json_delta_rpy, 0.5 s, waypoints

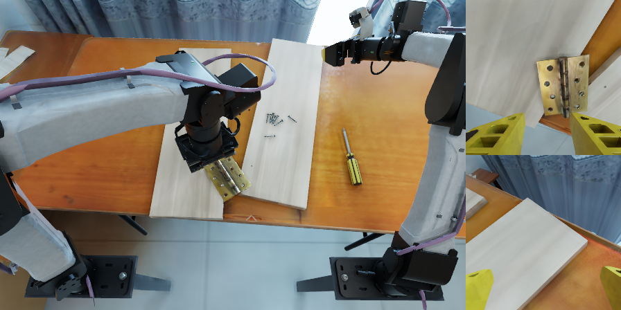R 600 -290 81, 60 63 -49, 61 -76 -23, 94. L 222 51 112, 6 1 -100, 44 -90 2, 39. Camera -32 -1 620, 46 1 -89, 1 -100 0

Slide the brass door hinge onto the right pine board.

{"right": {"position": {"x": 35.0, "y": 14.6, "z": -10.1}, "rotation": {"roll": 2.9, "pitch": -6.0, "yaw": 6.0}}, "left": {"position": {"x": -6.8, "y": -28.8, "z": -16.2}, "rotation": {"roll": -0.3, "pitch": 2.9, "yaw": 3.7}, "grip": 0.38}}
